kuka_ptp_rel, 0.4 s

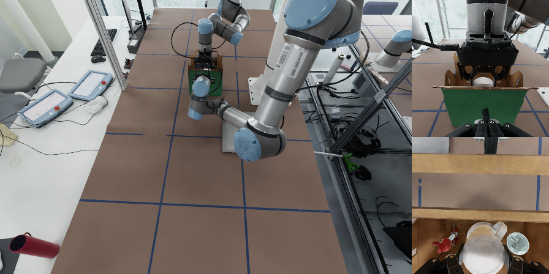R joints 29 -39 94 -104 111 -21, 422 -13 142, -1 0 -100, 100 -2 -1, 68. L joints -40 -114 -84 -181 -129 -12, 426 112 195, -2 -85 -53, -100 2 0, 0. Camera 378 1109 1013, 2 -58 -82, -100 -4 -1

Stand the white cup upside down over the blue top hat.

R: PTP_REL {A1 -0.04, A2 -0.01, A3 -0.14, A4 0.17, A5 -0.03, A6 0.03}
R: GRIP(28.1)
L: GRIP(0.0)
